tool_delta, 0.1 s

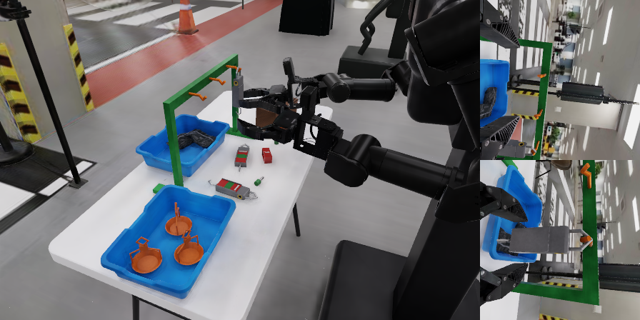R 6 512 1145, -96 18 19, 19 0 98, 72. L 8 414 849, -84 -9 54, 54 -13 83, 104. Camera 721, 0 57 83, 100 0 0

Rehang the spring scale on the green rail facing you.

R500499506500500500499
